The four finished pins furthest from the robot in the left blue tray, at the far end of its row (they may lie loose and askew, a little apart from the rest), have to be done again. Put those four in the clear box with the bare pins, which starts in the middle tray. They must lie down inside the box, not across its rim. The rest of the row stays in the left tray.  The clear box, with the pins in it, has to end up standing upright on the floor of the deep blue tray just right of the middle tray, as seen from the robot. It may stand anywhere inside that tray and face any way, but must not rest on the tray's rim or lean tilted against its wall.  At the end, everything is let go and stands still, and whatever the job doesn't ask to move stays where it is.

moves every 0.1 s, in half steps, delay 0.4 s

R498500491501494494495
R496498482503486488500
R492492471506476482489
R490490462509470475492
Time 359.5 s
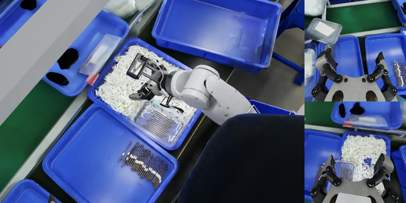C570 R484711347429561535543500590121e591704288 L415703247439557556566498575121e513700170

R488490453511462469484
R486486447511456466488e466478593
R486486447513456464481e491420685
R487488451516454462487
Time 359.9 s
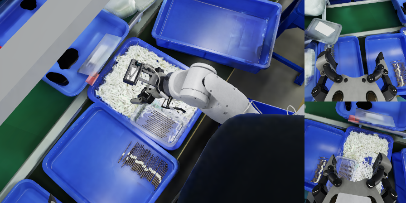C570 R483712342432569527531494595111e589703294 L415703247439557556566498575121e513700170

R501494469524452456481
R495488468521454458487e424332646
R491486469520456461481
R487484467520456464487
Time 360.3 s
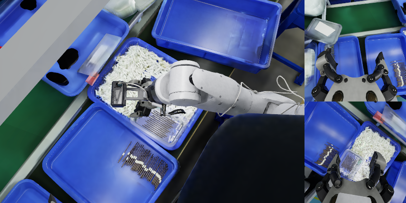C570 R480711327445583509497487599089e584693317 L415703247439557556566498575121e513700170

R482488458517454464481
R480492455517454464487
R480502452514454463482e378392474
R482510451514454463487
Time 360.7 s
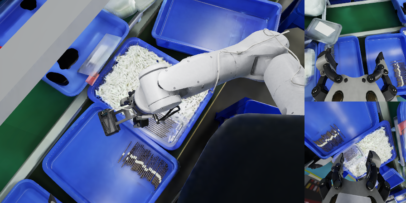C570 R481711316471596503458484589066e569664344 L415703247439557556566498575121e513700170

R482536451511464476488
R483562442503474488494e430492450
R491596453493486495500e464514470
R494610477492492503500
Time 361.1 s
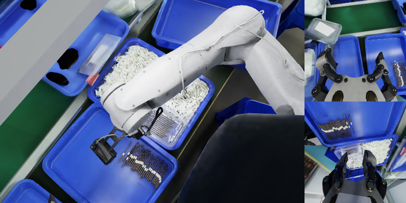C570 R479712305498600506427495569043e546643344 L415703247439557556566498575121e513700170

R504608489491496505500
R509596493490498503500
R507570499493500501500
R507550502496500501500
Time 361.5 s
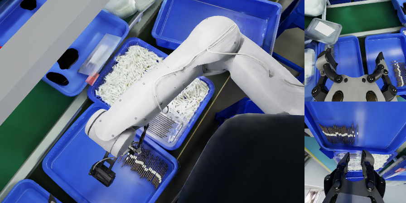C570 R475727295503600506417499556035e534641336 L415703247439557556566498575121e513700170

R503526500
R504510502
Re496492498
Re496492498
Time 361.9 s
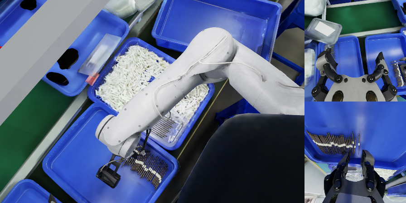C570 R475743294500600501416500554035e535649335 L415703247439557556566498575121e513700170

hold
hold
hold
hold
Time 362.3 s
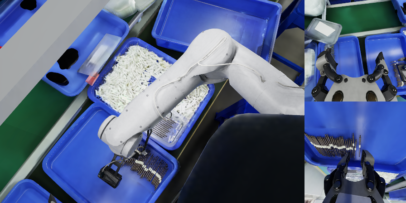C570 R476746294500600500416500554035e535650335 L415703247439557556566498575121e513700170

hold
R498512497
R495522494
R499526493
R501522494
R503520498
R503520498
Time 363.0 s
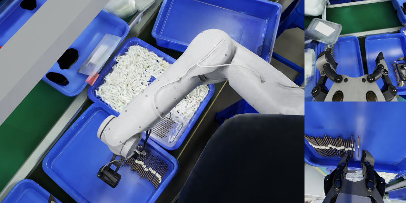C570 R475747294500600500416500554035e535650335 L415703247439557556566498575121e513700170

R503512498
R503506498
hold
hold
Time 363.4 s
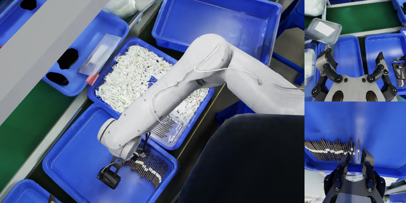C570 R475751294500600500416500554035e534652333 L415703247439557556566498575121e513700170

R502504499499500498488
R502504499499500498488
R502504499500500500478
R502502499500500500484
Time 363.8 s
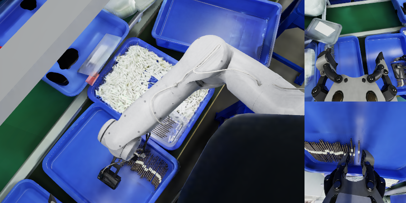C570 R475752294500600500416500554034e534653333 L415703247439557556566498575121e513700170

R502502499500500500492
R502502499500500500495
R502500499500500500495
R502500499500500500495
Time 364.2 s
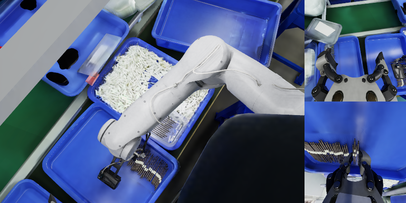C570 R475752294500600500416500554014e533653333 L415703247439557556566498575121e513700170

hold
R501500502500500500504
hold
R501486502500500500490
R500470503
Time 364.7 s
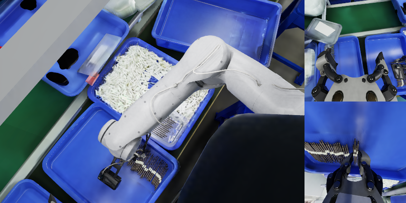C570 R475752293500600500416500554013e534653333 L415703247439557556566498575121e513700170

R495454504500514500504
R492446503501526502500
R495436504501536502500
R499426506498542501500
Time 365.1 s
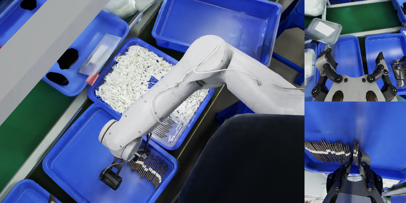C570 R476751293501600500416501554012e534652333 L415703247439557556566498575121e513700170

R510426520500546503500
R523430533501548502500
R540450545500550500500
R546466552500550503500e561464541
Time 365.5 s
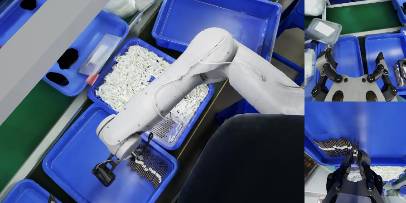C570 R476740293501600500430501571012e536649336 L415703247439557556566498575121e513700170

R554484559500550500500e567468539
R554490565503548500500
R556498561501548502500
R556502558498548501500
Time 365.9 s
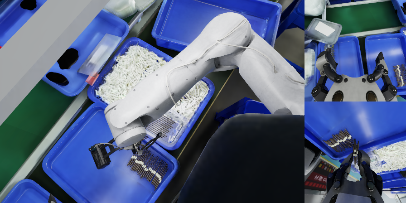C570 R482729300501600499460501592012e544644342 L415703247439557556566498575121e513700170

R548508548497544500500
R541512542500538500500
R529514528500526500500
R519514518500518500500
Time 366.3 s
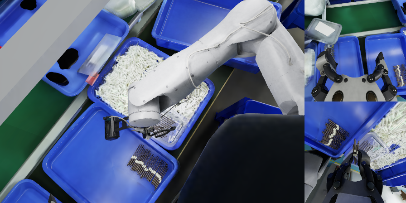C570 R494728312500600500495500600012e558641349 L415703247439557556566498575121e513700170

R509506508500510500500
R501500502
hold
hold
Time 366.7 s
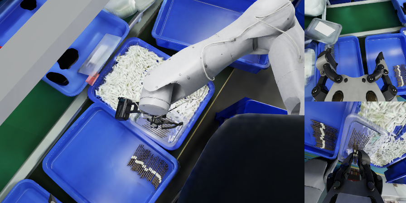C570 R501731319500600500519500598013e568643351 L415703247439557556566498575121e513700170

R499512498
R500524500
R500544500
R500556500500498500500
R503556498
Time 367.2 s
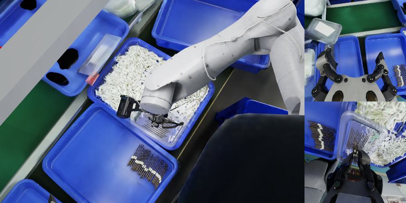C570 R502732320500600500522500598013e569643351 L415703247439557556566498575121e513700170

R503550498
R502540499
R502532499
R500518500500500500514
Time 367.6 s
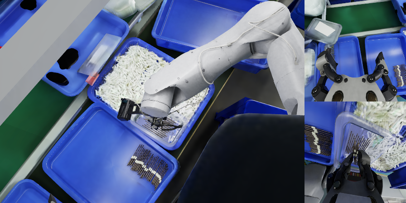C570 R502740320500600500522500598013e568647350 L415703247439557556566498575121e513700170

R500506500500500500514
R499500498500498500509
hold
hold
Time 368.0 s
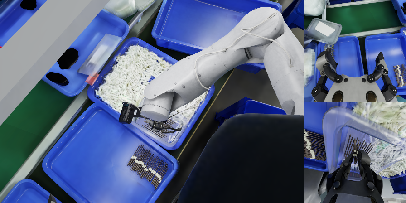C570 R502748320500600500522500598014e566650349 L415703247439557556566498575121e513700170

hold
hold
R498484501
R498466501498502501500
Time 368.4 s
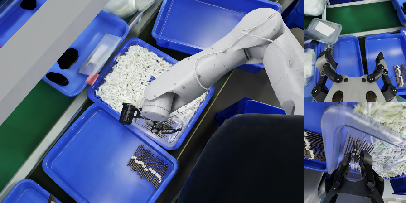C570 R502748319500600500521500598025e567651350 L415703247439557556566498575121e513700170

R501450507497516512500
R503444510495526522500
R512438521491534527508
R521434530489540529508
R531458542491538527508
R537482547491534525500
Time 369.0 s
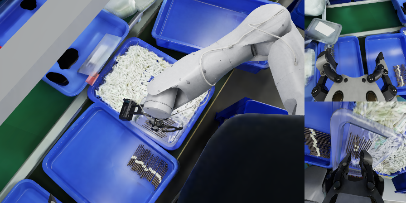C570 R502741320495600498527503596025e572648350 L415703247439557556566498575121e513700170

R538500539492526516500
R529506530496518511500
R517504515498510504500
R509502505
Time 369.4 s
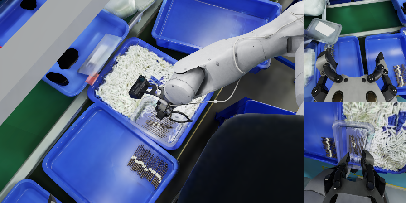C570 R505731326473596496549518586035e592646350 L415703247439557556566498575121e513700170

hold
hold
hold
R500512497
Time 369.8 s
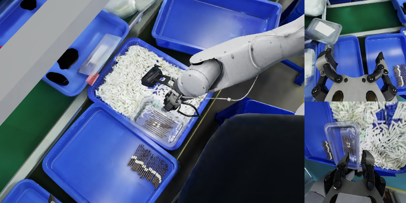C570 R509731331466594496556523579036e603644348 L415703247439557556566498575121e513700170

R500526497
R501542494
R499550493
R501548492
R501542492
R501524494500502500464
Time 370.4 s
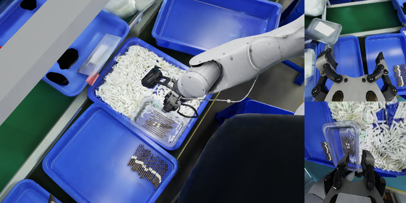C570 R509734331465594497557523579036e602645348 L415703247439557556566498575121e513700170

R502510496500502500464
R500502497499500498478
R500502497499498498493
R500502497500500500493
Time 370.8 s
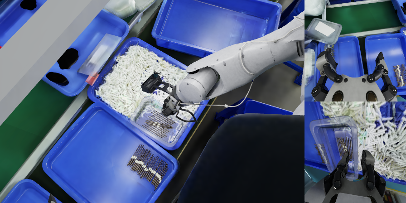C570 R508742330466594497557523579029e599648349 L415703247439557556566498575121e513700170

R500500497500500500493
hold
R500484497
R500468497
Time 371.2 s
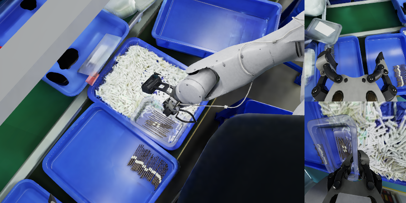C570 R509743330466594497557523579007e599648349 L415703247439557556566498575121e513700170

R500446503
R499432508
R497438512
R497450512
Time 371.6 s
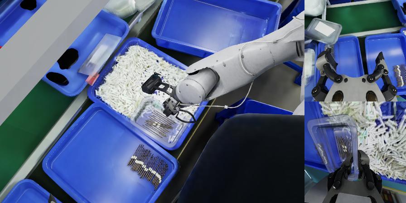C570 R509741329466594497557523579007e599647349 L415703247439557556566498575121e513700170

R497470510
R496486508
R498494507
R497496505
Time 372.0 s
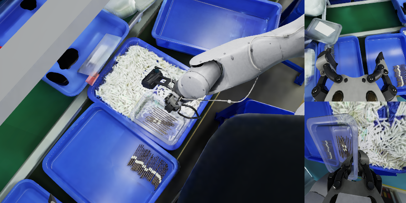C570 R510731329467594496557523579006e603644348 L415703247439557556566498575121e513700170

R497496505
R497496505
R498496504
R498498504
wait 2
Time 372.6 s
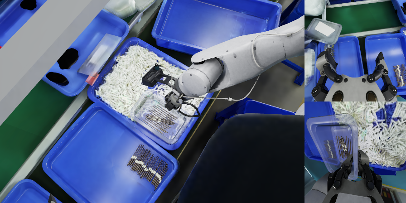C570 R510729330466594496557523579006e604643348 L415703247439557556566498575121e513700170

hold
R506486511
R515470522500498500494
R528454542500496500494
R537448557
R551452584501498502494
R564458600501496502494
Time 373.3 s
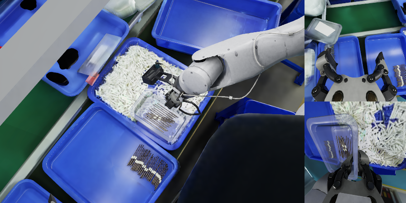C570 R510726332466594496557523579006e606642347 L415703247439557556566498575121e513700170

R572474611503498500494
R572486611503498500494
R577496610502498499494
R577500610502498499494
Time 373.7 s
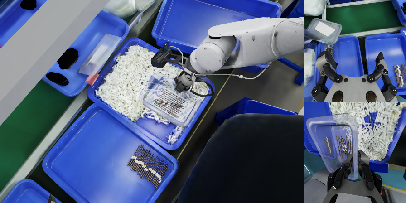C570 R518717343466594494552524582006e615637343 L415703247439557556566498575121e513700170

R575502609500498497494
R574502607500498497494
R573500608500498500494
R571500607500498500494
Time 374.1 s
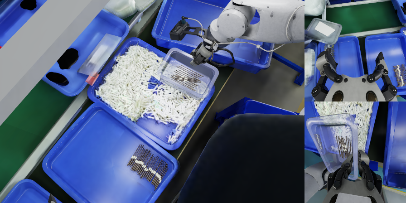C570 R533714365466594493548524584006e623634338 L415703247439557556566498575121e513700170

R571500607502498499494
R569502604500496500494
R567504605500496500494
R567508605500496497494
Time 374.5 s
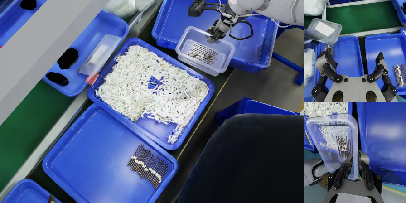C570 R548714387466594492545524586006e623635338 L415703247439557556566498575121e513700170

R554546585
R540582567
R526602533e406570520
R509606505502504493494e447570501
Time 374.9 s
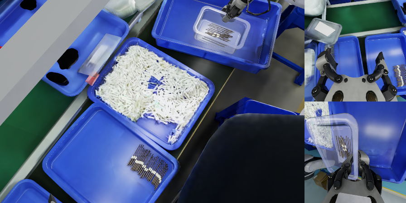C570 R563714408466594491541523588006e614638343 L415703247439557556566498575121e513700170

R494572489
R500530487
R502504496
R503502498
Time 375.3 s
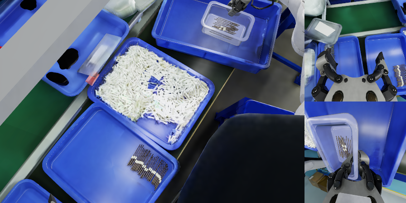C570 R571728421468594493541521589006e597646350 L415703247439557556566498575121e513700170

hold
hold
hold
hold
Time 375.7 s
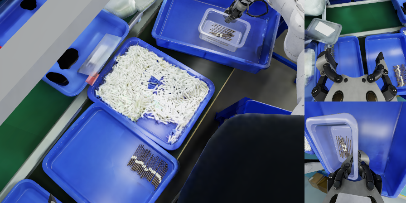C570 R570734419468594493542521588006e595650349 L415703247439557556566498575121e513700170

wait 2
R509510495498506501494
R518522494498510501494
R529530492497512500494
R529532492497514500494
R519532495497510500494
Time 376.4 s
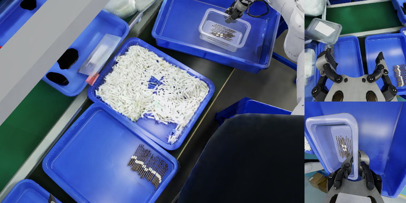C570 R570735419467594493543522588006e595651349 L415703247439557556566498575121e513700170

R509530495
R498518497e484514500
R496508498
R498504497
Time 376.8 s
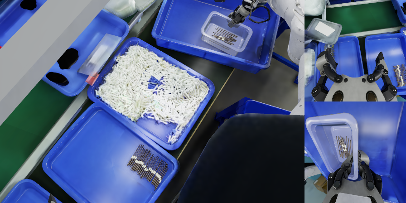C570 R575740418466594494550523584006e596653348 L415703247439557556566498575121e513700170

R498504497
R498504497
R498504497
R498504497
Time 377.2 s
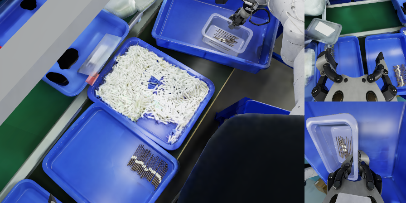C570 R575743418466594494551524583006e593655348 L415703247439557556566498575121e513700170

R499504498
R499502498
R498502497
R500502497
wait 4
R499502498500500500534
R499502498500500500534
R503498500500500500525
R505496503502500499506
R502482506
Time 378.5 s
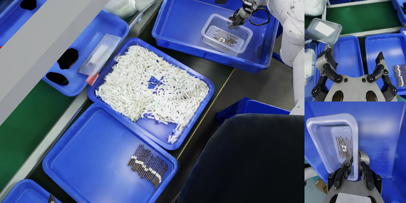C570 R575743418466594494551524583010e593655348 L415703247439557556566498575121e513700170

R501468504
R503442508
R505424509
R506416511501500502521
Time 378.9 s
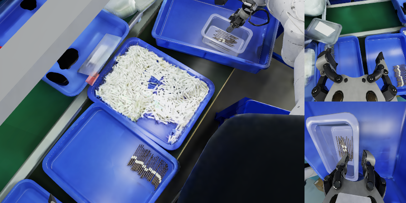C570 R575743418466594494550524583039e595654348 L415703247439557556566498575121e513700170

R502416509501500502521
R498432507502500503522
R497448505502500503512
R500474503501500502506
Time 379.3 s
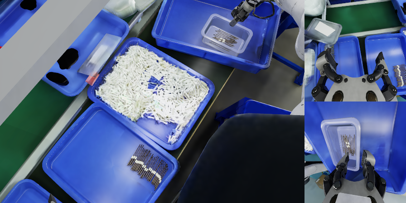C570 R576732418467594493550524583043e602648348 L415703247439557556566498575121e513700170

R497490502
hold
hold
hold
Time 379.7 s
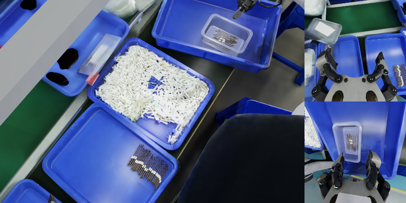C570 R576720419466594494550524583069e606643347 L415703247439557556566498575121e513700170

hold
hold
hold
hold
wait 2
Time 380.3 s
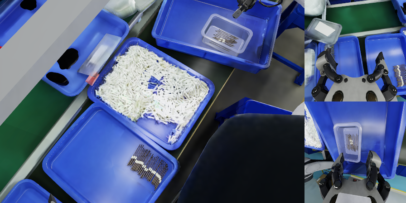C570 R576720419466594494550524583069e607643347 L415703247439557556566498575121e513700170

hold
hold
hold
hold
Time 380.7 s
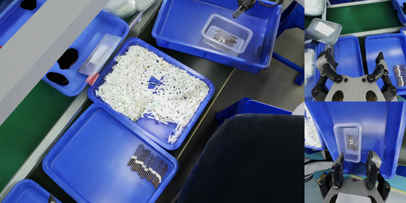C570 R576719419466594494550524583069e607643347 L415703247439557556566498575121e513700170

hold
hold
hold
hold
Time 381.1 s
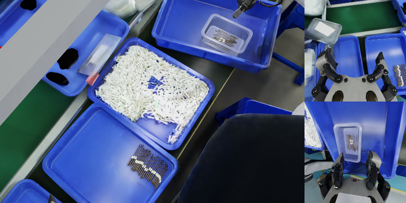C570 R576719419466594494550524583069e607643347 L415703247439557556566498575121e513700170

done
